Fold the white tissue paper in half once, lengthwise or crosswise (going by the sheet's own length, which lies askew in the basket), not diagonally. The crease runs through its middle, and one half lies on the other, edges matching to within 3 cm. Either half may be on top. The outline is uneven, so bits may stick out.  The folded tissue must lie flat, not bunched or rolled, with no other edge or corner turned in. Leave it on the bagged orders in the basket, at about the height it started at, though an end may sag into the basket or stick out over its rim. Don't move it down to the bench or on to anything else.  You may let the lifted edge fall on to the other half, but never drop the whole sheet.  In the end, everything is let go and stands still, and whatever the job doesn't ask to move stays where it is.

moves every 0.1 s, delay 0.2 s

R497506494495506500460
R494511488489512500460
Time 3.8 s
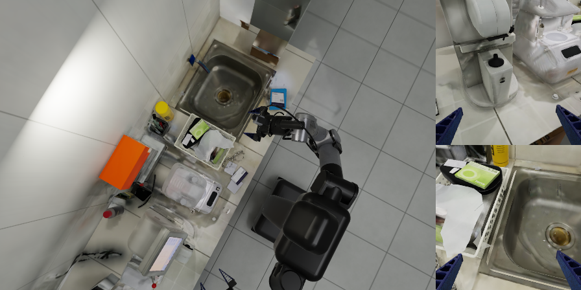C583 R532836316422560519524500597104e629836293 L490834137443527578581500559103e584776079

R492513483487513500460
R491513484488513501460e496499501
R491513483488512501466e498497503
R493515484488512500481
R493514484488513500495
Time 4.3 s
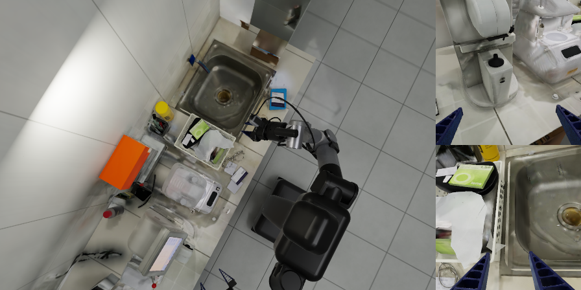C583 R529841311426563524545520587038e625837293 L490834137443527578581500559103e584776079

R492513483488513500500e490500501
R492513483488513500500e492496504
R492513485488513500500
R492514484488513500500
R492514484487513500500e489500500
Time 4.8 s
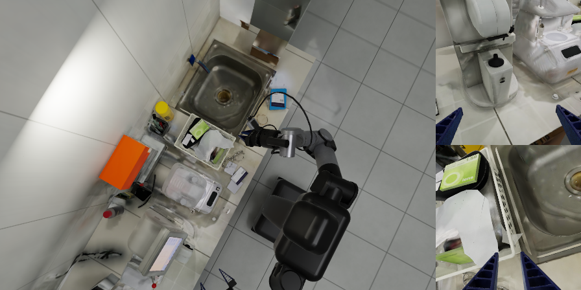C583 R525849303433569527566540564026e620838292 L490834137443527578581500559103e584776079

R493513485488512500500e493496504
R494511488491510500500
R495509490493507500500
R497505494496504500500e501493507
R498504496497504500500e503488511
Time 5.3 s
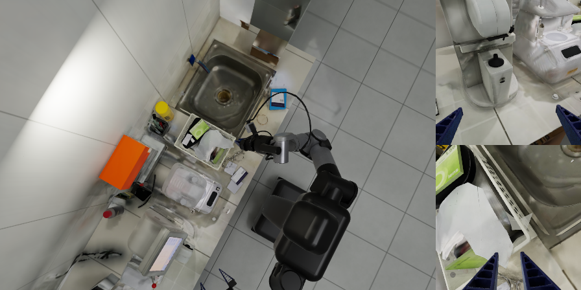C583 R522855296438574526577550540026e615839292 L490834137443527578581500559103e584776079

R498505496497504500500
R498505495496503500500
R498504496496503500500e499493506
R498504496496504499500e500490509
R498504496497503499500
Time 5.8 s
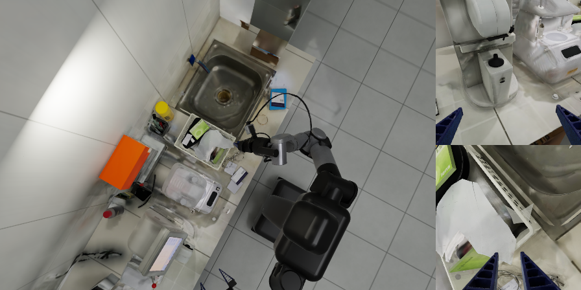C583 R521857294439575526579553531026e615837293 L490834137443527578581500559103e584776079

R498504495497503500500
R499503498
Re502494505
Re502493505
hold
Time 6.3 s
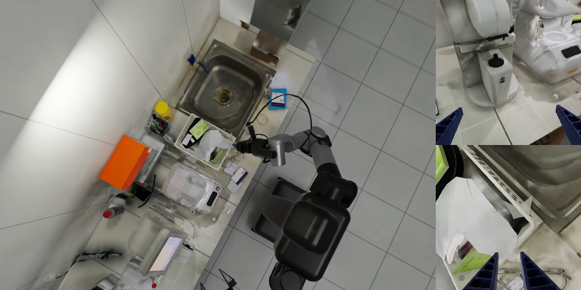C583 R520858293441576525580554525026e614835295 L490834137443527578581500559103e584776079

hold
hold
R497503501
R495506502
R495507502
R496506502e503493506
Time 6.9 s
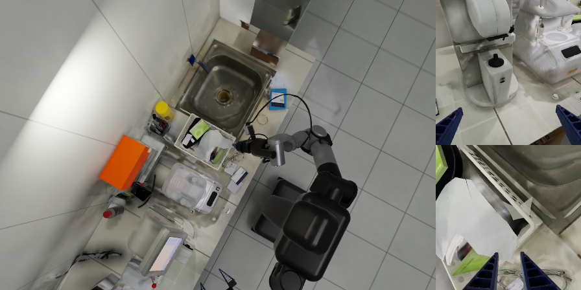C583 R519859293441576525580554525026e615834296 L490834137443527578581500559103e584776079

R498504501500499500500e504491507
R499503502
R498504501
R498506502
R497505501
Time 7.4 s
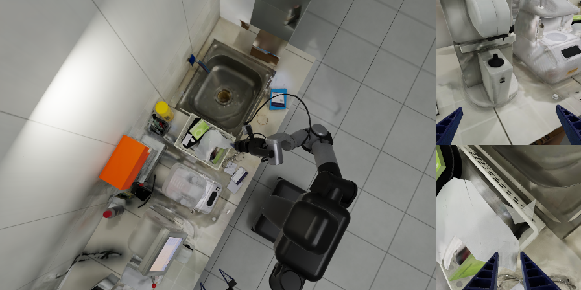C583 R518861294440576525580554526026e615832297 L490834137443527578581500559103e584776079

R498504501
Re500496503
Re501496503
hold
hold
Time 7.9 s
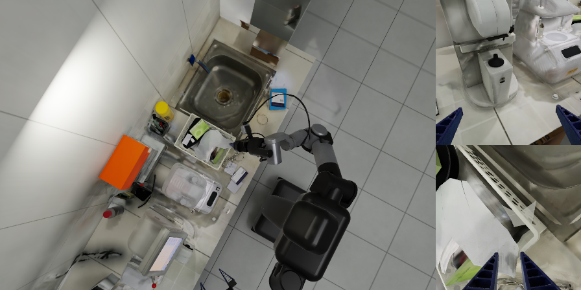C583 R517862294440576525580554526026e615832297 L490834137443527578581500559103e584776079

hold
R501500500500500500495
R501500500500500500495
R500500500500500500495
R500500499500500500495
R500500499500500500495
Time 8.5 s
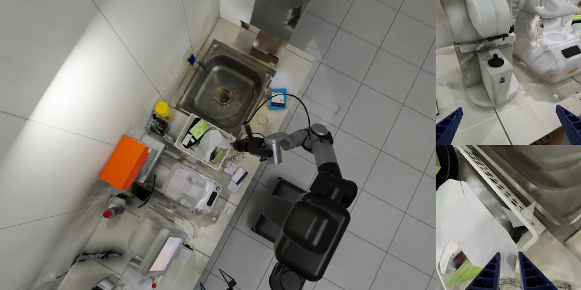C583 R517862294440576525580554526021e615832297 L490834137443527578581500559103e584776079

R500499500500500500495
R500499500500500500495
R500499500500500500495
R500500500500500500495
R500500500500500500495
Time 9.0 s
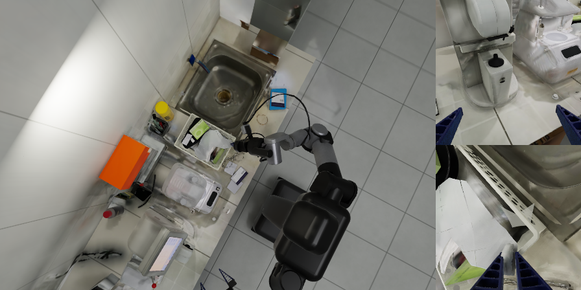C583 R517862294440576525580554526014e615832297 L490834137443527578581500559103e584776079

R500500500500500500495
R500500500500500500495
R500500500500500500495
R500500500500500500495
R500500500500500500495
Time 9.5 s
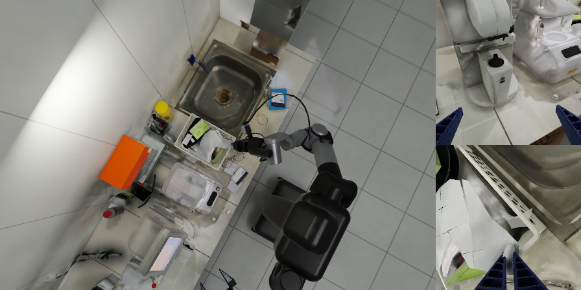C583 R517862294440576525580554526009e615832297 L490834137443527578581500559103e584776079

R500500500500500500509
hold
hold
hold
R498485500505501495500
R496471500509502490500
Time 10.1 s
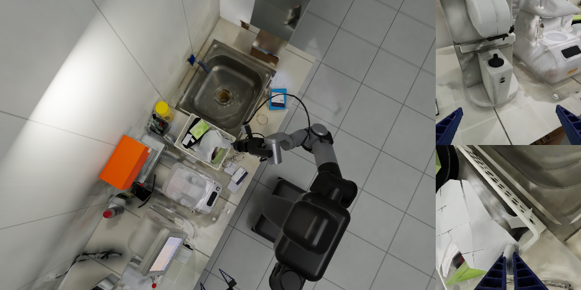C583 R517862294440576525580554526009e613830298 L490834137443527578581500559103e584776079

R489462498511502489500
R489465498511502489500e447456506
R486466496510501489500e455434510
R486466498511501488500
R484466499512502489500
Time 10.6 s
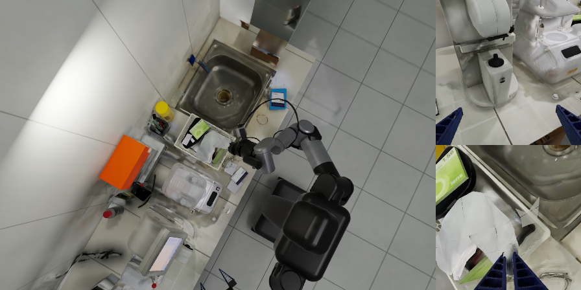C583 R513847293457581540590532530009e592814299 L490834137443527578581500559103e584776079

R483467498511502489500
R489480500507501494500
R496493502503501498500
R501502502
hold
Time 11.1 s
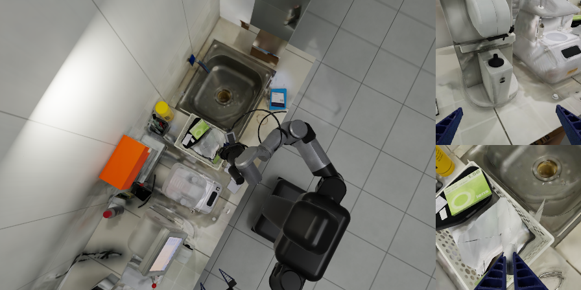C583 R508835292469580552594515532009e577789297 L490834137443527578581500559103e584776079

hold
hold
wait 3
R491499496502496495500
R482498492504492490500
R478499490505491489500
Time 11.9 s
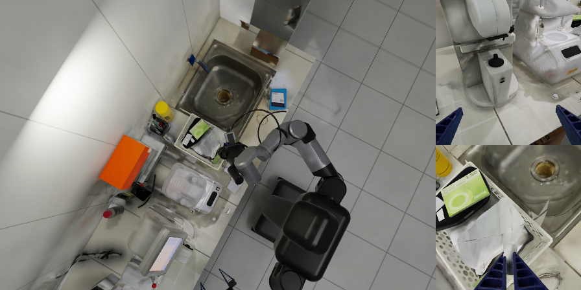C583 R507835291471580552593511534009e575788294 L490834137443527578581500559103e584776079

R479501491506492490500e478481476
R480504491505492490500e480481475
R480505493505491490500
R481510492504492491500
R481512491504492492500
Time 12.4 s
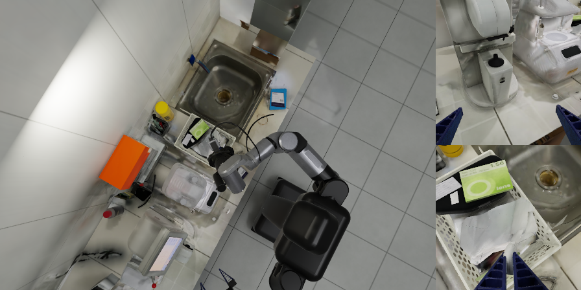C583 R497836286477581555587491549009e565782284 L490834137443527578581500559103e584776079

R483513490502492494500e487494478
R486514490501494495500e490493481
R492507496502497498500
R494507495501497499500
R493508493500497499500
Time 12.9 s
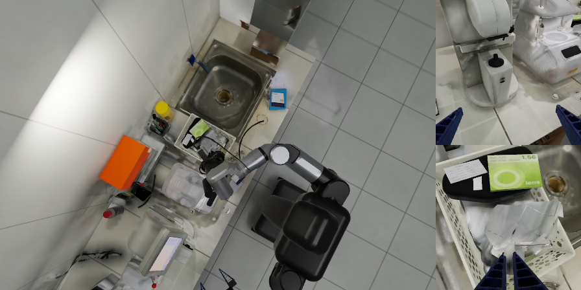C583 R489843281480581556578478559009e558781272 L490834137443527578581500559103e584776079

R493510492499497499500
R496507496e498495494
R497505497e499493495
R496502499501499500500
R497504497
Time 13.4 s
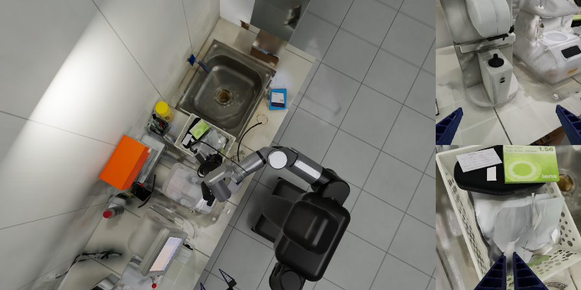C583 R487846278479581554575478562009e556782269 L490834137443527578581500559103e584776079

R497504496
R497505496500499500500
R497505497
R498504497500498500500e500496498
R498502498e500495499
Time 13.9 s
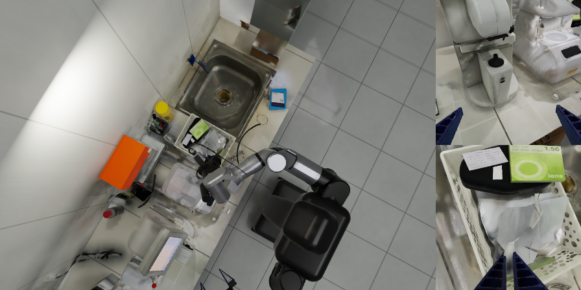C583 R486848276479581554574477563009e555781267 L490834137443527578581500559103e584776079

R499500501
hold
hold
hold
hold
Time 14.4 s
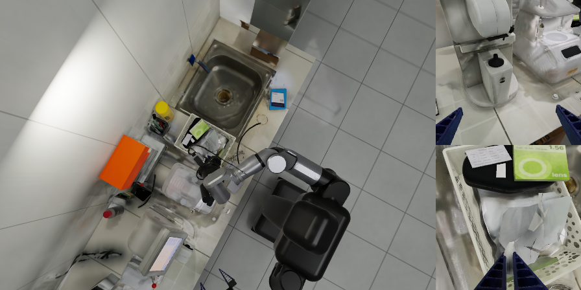C583 R485849276478581554573477564009e555781266 L490834137443527578581500559103e584776079

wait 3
R498501500500499499500
R496501501501497498500
R495502501501496498500
R497501501
hold
hold
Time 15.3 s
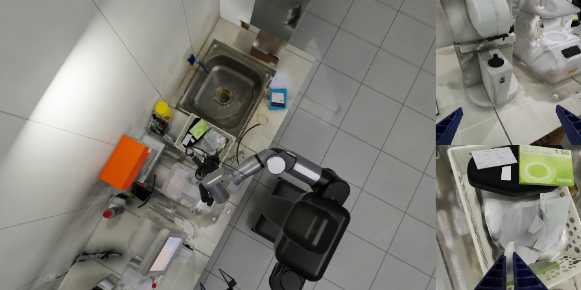C583 R484849276478581554570475567009e555781265 L490834137443527578581500559103e584776079

hold
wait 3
R498500498500500500517
R497500496500500500517
R497500497500500500511
R498499499
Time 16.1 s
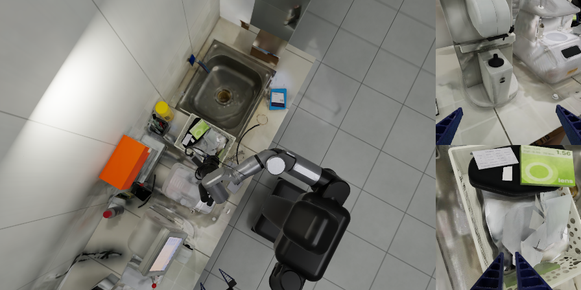C583 R483850275478581554570475567024e554782265 L490834137443527578581500559103e584776079

hold
hold
hold
hold
hold
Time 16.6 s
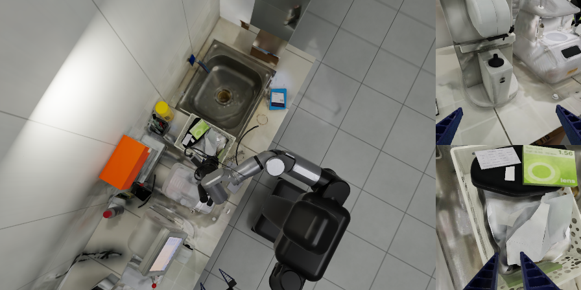C583 R483849275478581554570475567025e554782264 L490834137443527578581500559103e584776079

hold
hold
R510484499
R520468500
R524458500
R525460499
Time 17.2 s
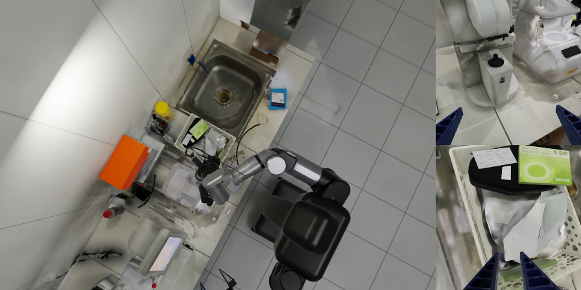C583 R487843275478581554570475567025e556778266 L490834137443527578581500559103e584776079

R514476499
R504492499
R502501500
R502501500
hold
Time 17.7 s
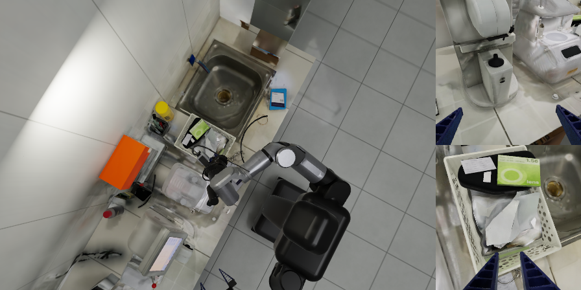C583 R493833275477581554570475567025e560771272 L490834137443527578581500559103e584776079

hold
hold
hold
hold
hold
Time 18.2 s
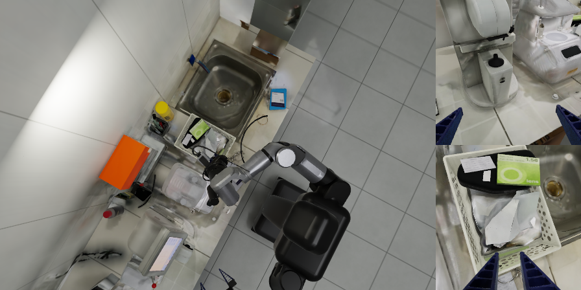C583 R493833275478581554570475567025e560771272 L490834137443527578581500559103e584776079

hold
hold
hold
hold
hold
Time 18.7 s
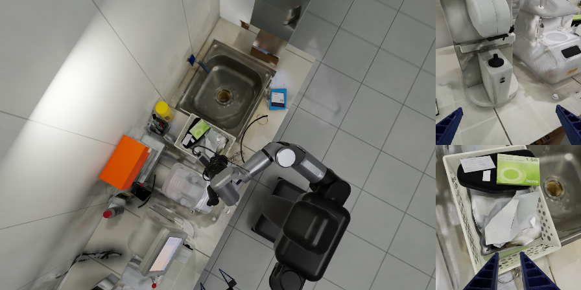C583 R493833275478581554570475567025e560771272 L490834137443527578581500559103e584776079

hold
hold
hold
hold
hold
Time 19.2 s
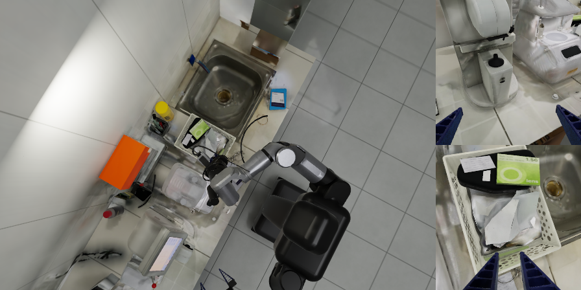C583 R493833275478581554570475567025e560771272 L490834137443527578581500559103e584776079

done
